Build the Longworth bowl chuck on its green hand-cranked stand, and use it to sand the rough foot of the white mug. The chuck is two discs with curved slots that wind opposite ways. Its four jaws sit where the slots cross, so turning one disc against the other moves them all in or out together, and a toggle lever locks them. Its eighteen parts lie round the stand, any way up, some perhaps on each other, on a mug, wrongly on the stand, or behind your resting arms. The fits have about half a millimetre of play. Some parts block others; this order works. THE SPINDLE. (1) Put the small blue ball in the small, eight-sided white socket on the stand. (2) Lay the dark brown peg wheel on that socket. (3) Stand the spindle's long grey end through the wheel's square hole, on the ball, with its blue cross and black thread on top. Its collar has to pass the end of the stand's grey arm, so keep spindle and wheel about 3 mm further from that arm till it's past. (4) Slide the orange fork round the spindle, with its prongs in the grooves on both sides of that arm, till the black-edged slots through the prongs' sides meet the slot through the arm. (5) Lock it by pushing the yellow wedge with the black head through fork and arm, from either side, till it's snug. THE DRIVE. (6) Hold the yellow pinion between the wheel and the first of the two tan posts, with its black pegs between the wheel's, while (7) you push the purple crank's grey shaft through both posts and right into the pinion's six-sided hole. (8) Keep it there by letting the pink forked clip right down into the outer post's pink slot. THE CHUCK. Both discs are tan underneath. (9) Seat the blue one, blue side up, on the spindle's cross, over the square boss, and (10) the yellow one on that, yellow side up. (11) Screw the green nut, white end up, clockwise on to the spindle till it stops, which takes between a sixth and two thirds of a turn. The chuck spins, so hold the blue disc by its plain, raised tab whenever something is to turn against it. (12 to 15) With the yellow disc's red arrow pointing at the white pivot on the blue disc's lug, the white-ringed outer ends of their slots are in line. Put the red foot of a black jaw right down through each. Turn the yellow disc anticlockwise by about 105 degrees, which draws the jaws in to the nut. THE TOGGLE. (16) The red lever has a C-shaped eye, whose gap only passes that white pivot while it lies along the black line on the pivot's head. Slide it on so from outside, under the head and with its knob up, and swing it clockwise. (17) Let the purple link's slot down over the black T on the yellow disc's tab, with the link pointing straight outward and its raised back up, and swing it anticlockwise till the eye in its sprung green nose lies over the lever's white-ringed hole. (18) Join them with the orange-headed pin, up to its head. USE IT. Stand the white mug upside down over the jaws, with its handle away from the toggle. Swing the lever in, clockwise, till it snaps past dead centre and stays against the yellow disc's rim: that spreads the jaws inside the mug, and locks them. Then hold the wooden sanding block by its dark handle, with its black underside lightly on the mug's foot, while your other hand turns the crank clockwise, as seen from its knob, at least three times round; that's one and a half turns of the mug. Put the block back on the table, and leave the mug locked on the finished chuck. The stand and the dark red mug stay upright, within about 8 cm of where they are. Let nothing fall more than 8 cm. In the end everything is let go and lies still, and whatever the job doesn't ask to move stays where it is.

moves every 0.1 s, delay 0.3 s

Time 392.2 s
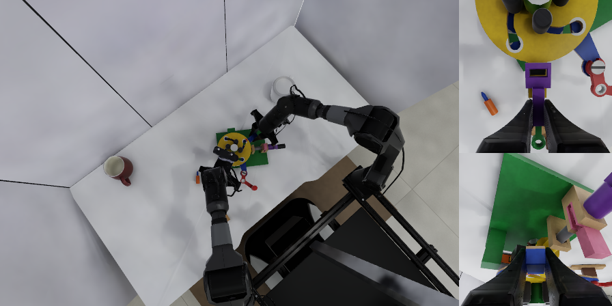C579 R525736316456586475552502415018 L496729279506599514592499461011

hold
L500500500
L501501500
L500502500
L500502501
L500502501
L500503501
L500504500
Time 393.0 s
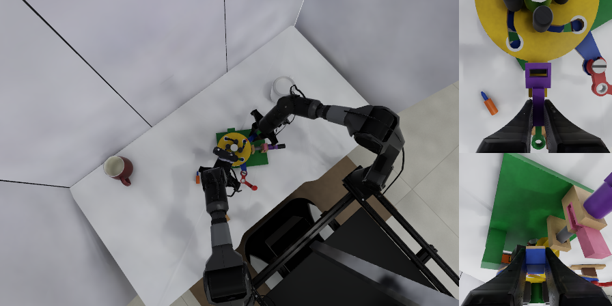C579 R525736316456586475552502415018 L496730279506599514592499461011

L500505500
L501506500
L501507500
L500506500
